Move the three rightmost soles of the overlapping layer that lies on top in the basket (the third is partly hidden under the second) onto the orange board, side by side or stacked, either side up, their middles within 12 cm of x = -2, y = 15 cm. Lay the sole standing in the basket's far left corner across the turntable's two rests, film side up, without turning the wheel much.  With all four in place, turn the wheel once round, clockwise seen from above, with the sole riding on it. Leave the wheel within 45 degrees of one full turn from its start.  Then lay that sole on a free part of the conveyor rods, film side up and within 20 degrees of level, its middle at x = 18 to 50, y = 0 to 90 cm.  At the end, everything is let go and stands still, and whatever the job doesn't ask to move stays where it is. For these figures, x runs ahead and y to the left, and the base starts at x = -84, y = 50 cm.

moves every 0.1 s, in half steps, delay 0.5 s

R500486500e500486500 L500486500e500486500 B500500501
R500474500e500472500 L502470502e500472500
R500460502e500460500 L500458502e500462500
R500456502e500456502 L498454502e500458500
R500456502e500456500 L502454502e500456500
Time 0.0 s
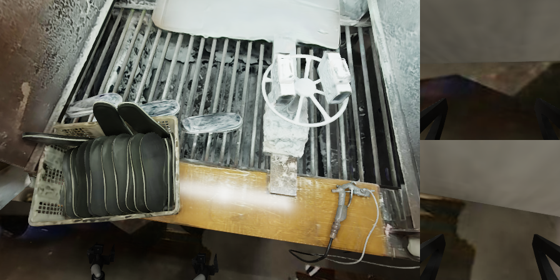C569 R486857221518569570598479495090e467799107 L344851235492566575598520492089e347798117

R500454502e500456500 L500454502e500456500
R500454502e500456500 L500454502e500456500
R500454502e500456500 L500454502e500456500
R500454502e500456502 L500454502e500456500
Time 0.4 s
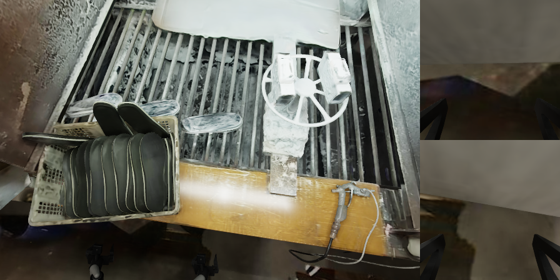C569 R486852221518569570598479495090e467794107 L344846235492566575598520492089e347794117

R500454502e500456502 L500454502e500456500
R500454502e500456502 L500454502e500456500
R500454502e500456502 L500454502e500456500
R500454502e500456502 L500456500e500456500
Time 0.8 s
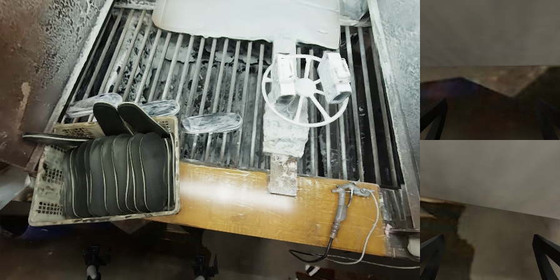C569 R486846221518569570598479495090e467788107 L344840235492566575598520492089e347788117

R500454502e500456500 L500456500e500456500
R500456500e500456500 L500456500e500456500
R500456500e500456500 L500456500e500456500
R500456502e500456500 L500456500e500456500
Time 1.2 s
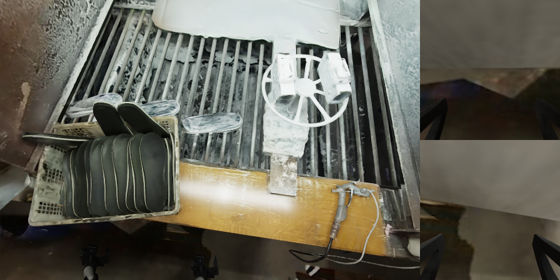C569 R486839221518569570598479495090e467781107 L344833235492566575598520492089e347781117

R500456502e500456500 L500456500e500456500
R500456500e500456500 L500456500e500456500
R500454502e500456500 L500454500e500456500
R500456500e500456500 L500454500e500456500
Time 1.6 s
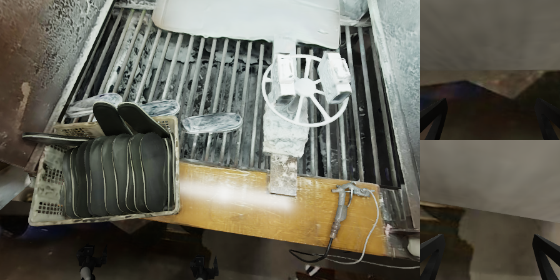C569 R486832221518569570598479495090e467774107 L344826235492566575598520492089e347774117

R500456500e500456500 L500454502e500456500
R500456500e500456500 L500456502e500456500
R500456500e500456500 L500454500e500456500
R500456500e500456500 L500456500e500456500
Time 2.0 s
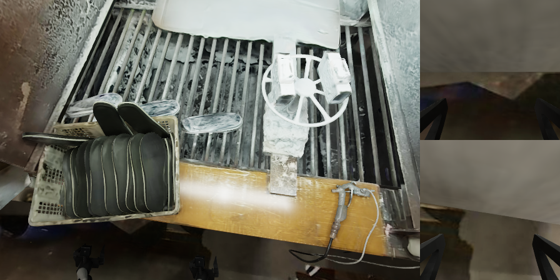C569 R486825221518569570598479495090e467767107 L344819235492566575598520492089e347767117

R500456500e500456500 L500456500e500456500
R500456502e500456500 L500456500e500456500
R500456502e500456500 L500456500e500456500
R500456500e500456500 L498456500e500456500
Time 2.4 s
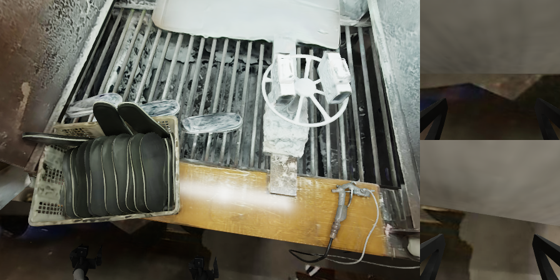C569 R486818221518569570598479495090e467759107 L344811235492566575598520492089e347759117

R500454500e500456500 L498454500e500456500
R500456500e500456500 L500454500e500456500
R500456500e500456500 L500456500e500456500
R500456500e500456500 L500456502e500456500
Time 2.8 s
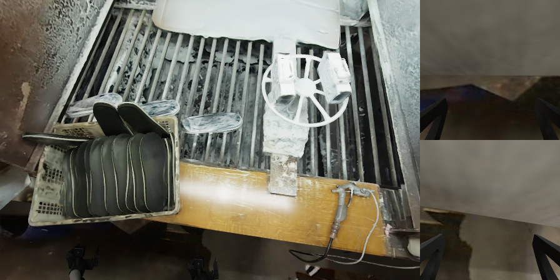C569 R486811221518569570598479495090e467753107 L344805235492566575598520492089e347753117

R500456500e500456500 L500454502e500456500
R500456500e500456500 L500456500e500456500
R500460502e500460500 L502460500e500460500
R500474500e500474500 L500474500e500474500
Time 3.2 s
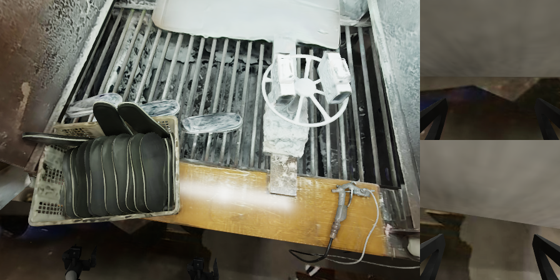C569 R486804221518569570598479495090e467746107 L344798235492566575598520492089e347746117

R500488500e500488500 L498488500e500488500
R500496500e500494500 L500494500e500496500
Re500496500 Le500498500
Re500498500 Le500498500
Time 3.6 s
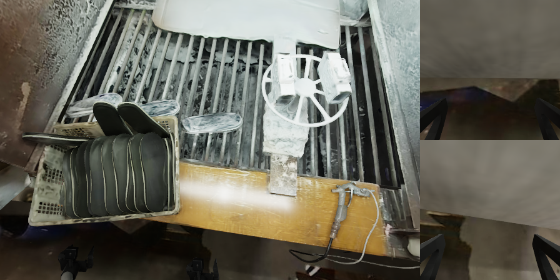C569 R486797221518569570598479495090e467739107 L344791235492566575598520492089e347739117

hold
hold
hold
hold
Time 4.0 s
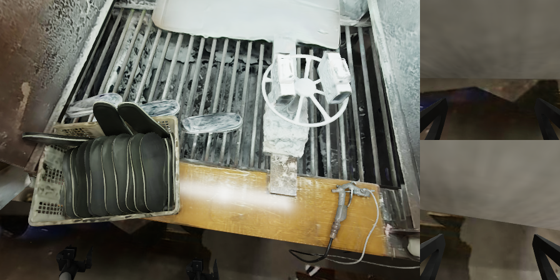C569 R486795221518569570598479495090e467736107 L344789235492566575598520492089e347736117

R500484500e500484500 L500484500e500484500
R500470500e500470500 L500470500e500470500
R500460500e500460500 L500460500e500460500
R500456500e500456500 L498456500e500456500
R500456500e500456500 L498456500e500456500
R500456500e500456500 L500456500e500456500
R500456500e500456500 L502456500e500456500
R500456500e500456500 L500456500e500456500
R500456500e500456500 L500456500e500456500
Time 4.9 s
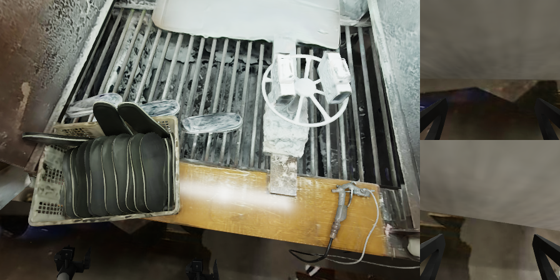C569 R486791221518569570598479495090e467733107 L344785235492566575598520492089e347732117

R500456500e500456500 L500456500e500456500
R500456500e500456500 L500456500e500456500
R500456500e500456500 L500456500e500456500
R500458500e500456500 L500456500e500456500
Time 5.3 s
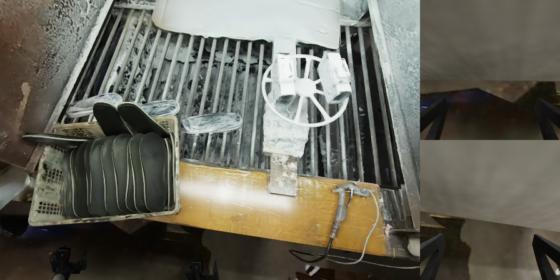C569 R486783221518569570598479495090e467725107 L344777235492566575598520492089e347724117

R500456500e500456500 L500456500e500456500
R500456500e500456500 L500458500e500456500
R500456500e500456500 L500456500e500456500
R500456500e500456500 L498456500e500456500
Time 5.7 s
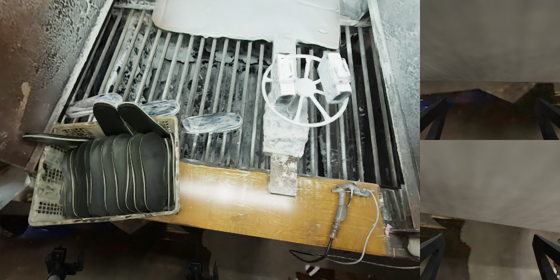C569 R486776221518569570598479495090e467718107 L344770235492566575598520492089e347717117

R500456500e500456500 L498456500e500456500
R500456500e500456500 L500456500e500456500
R500456500e500456500 L500458500e500458500
R500456502e500456500 L500458500e500458500
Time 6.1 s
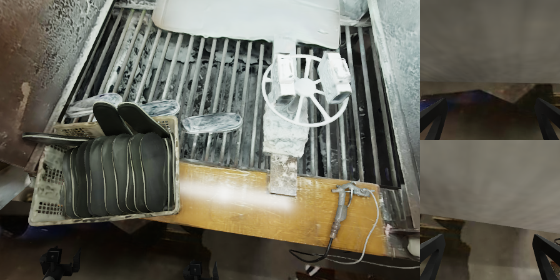C569 R486770221518569570598479495090e467712107 L344764235492566575598520492089e347711117

R500456500e500456500 L500456500e500456500
R500456500e500456500 L500456500e500456500
R500456500e500456500 L498456500e500456500
R500456500e500456500 L498456500e500456500
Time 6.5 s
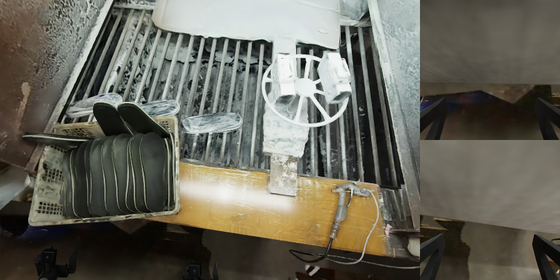C569 R486763221518569570598479495090e467705107 L344757235492566575598520492089e347704117

R500456500e500456500 L500458500e500456500
R500456500e500456500 L502458500e500456500
R500456500e500456500 L500458500e500456500
R500456500e500456500 L498456500e500456500
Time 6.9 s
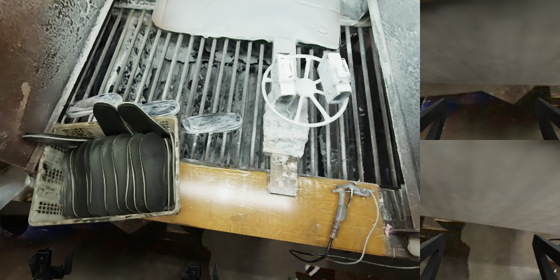C569 R486756221518569570598479495090e467698107 L344750235492566575598520492089e347697117

R500456500e500456500 L500456500e500456500
R500456500e500456500 L500458500e500456500
R500456500e500456500 L500458500e500458500
R500456500e500456500 L500456500e500458500
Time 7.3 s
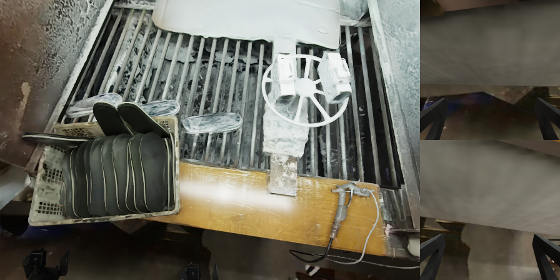C569 R486749221518569570598479495090e467691107 L344743235492566575598520492089e347690117

R502460500e500460500 L500460500e500460500
R500474500e500474500 L500474500e500474500
R502488500e500486500 L498488500e500488500
R500496500e500496500 L498496500e500496500
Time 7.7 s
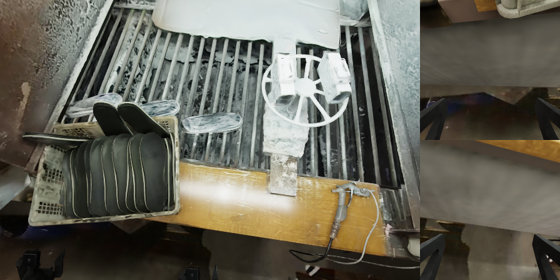C569 R486742221518569570598479495090e467684107 L344736235492566575598520492089e347683117

Re500498500 Le500498500
Re500498500 Le500498500
hold
hold
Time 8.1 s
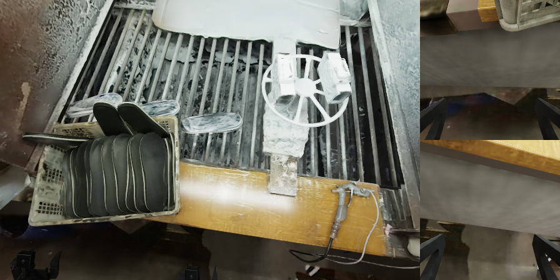C569 R486736221518569570598479495090e467678107 L344730235492566575598520492089e347678117

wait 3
R516464493498490502494 L502484472480506495500
R529432486498480506494 L504468444459510491500
R547410483500476504492 L507442451455514491500
R548418476496476504500 L508436467455514489500
R536428471494474506493 L511426481455514489500
R536424473494476506500 L515420489457514489500
R536422475494476504493 L513420491455514489495
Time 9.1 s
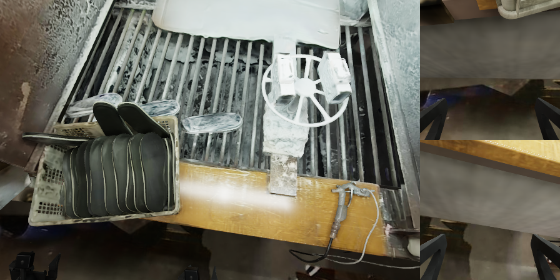C569 R486732220513570570598482500085e470677105 L343730230495574567598517489089e345676118

R534420477496474504495 L507424489453512491495
R536420477496474506493 L509408489457510487500
R536420475496476506495 L499390490461504487500
R532420478496474506493 L493376490480492479500
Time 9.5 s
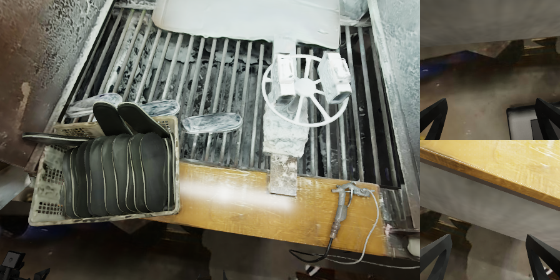C569 R495714217498570571598486517075e484671100 L345719222506592538597503477089e336666126

R528420478496474506495 L509374485496484470500
R532420478496474504493 L504404476510478473500
R536422477494476504500 L504428470520472472500e408434421
R536422477494476506493 L503440466526466472500e400412401
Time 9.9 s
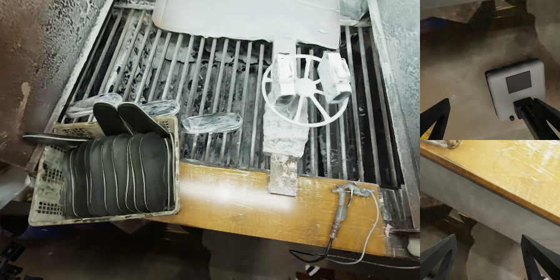C569 R503698213482571568594491534065e496661096 L350706217519598503594483470084e328642142

R537416481496476506495 L485438465527466480500
R523446490498486502500 L488434477531466480500
R506480498 L503446466526470478500
R492504497 L500482468511484487500e484436447
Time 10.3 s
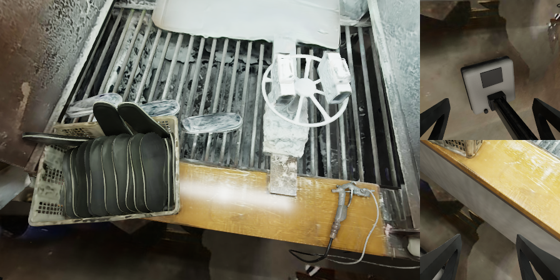C569 R509681209467571562586496550055e505651094 L355684215540592506590462480084e320624141

R492508495 L497500482e499468482
R496502496 L500492500
R496496500 L504488506
R498496500 L506494502
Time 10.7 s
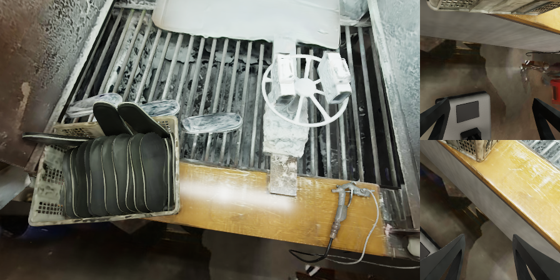C569 R516668207459571557580498560048e509642095 L356670211550578538586449492084e305609123

L504496500
L504496500
L504496500
L502496500
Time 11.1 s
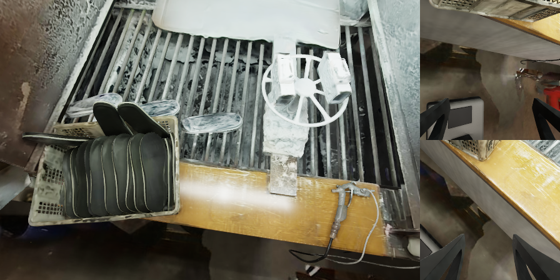C569 R515669206458571556580500560048e509642094 L355670207550576541585447495084e303602117

hold
L502496500
hold
B504498500
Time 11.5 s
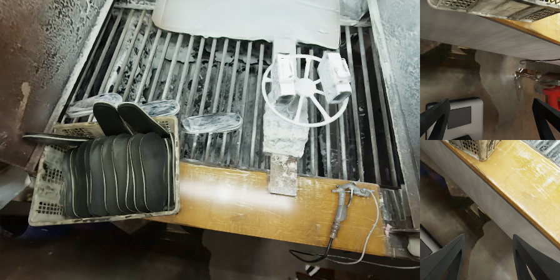C569 R515669206458571556580500561048e509642095 L355670207551576541584447495084e303602117

B509495500
B513493501
B516490501
B517490500
B516489500
B516489500
B516490500
B516490500
B517490500
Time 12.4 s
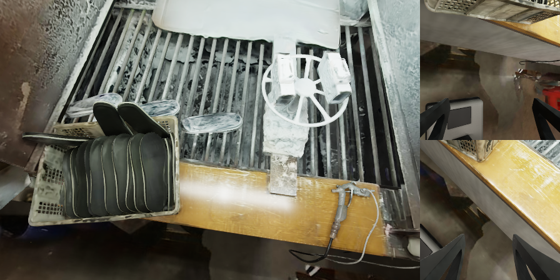C569 R517669209457571556580500561048e511642097 L357669210551576541584447495084e305602120

B517490500
B517489501
B517489501
B516489500
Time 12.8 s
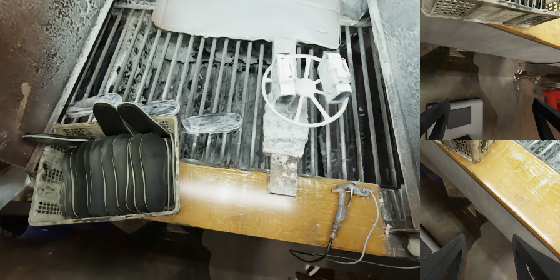C569 R520669213457571556580500561048e514642101 L360669214551576541584447495084e307602124

B516490500
B516490501
B516490500
B517490500
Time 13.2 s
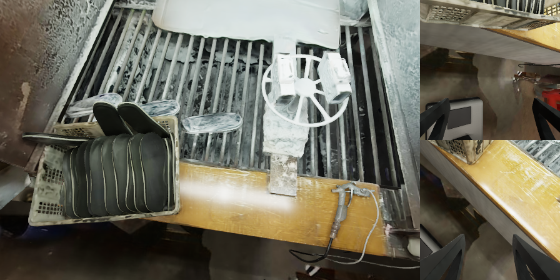C569 R522669217457571556580500561048e517642105 L363669218551576541584447495084e310602128

B517490501
B517490501
B517489500
B516489500
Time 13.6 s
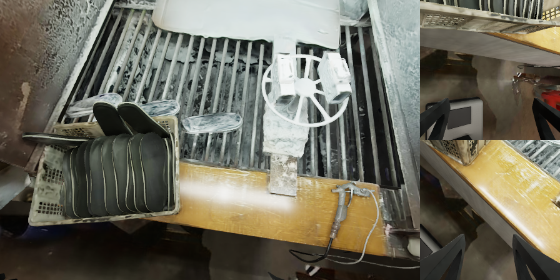C569 R525669221457571556579500561048e520642110 L366669223551576541584447495084e313602132

B516489501
B516490501
B516490500
B517490500
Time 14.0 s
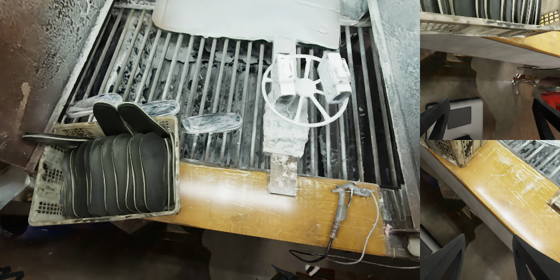C569 R528669225457571556579500561048e522642114 L368669226551576541584447495084e316602136

B517490500
B517489500
B517489501
B516489501
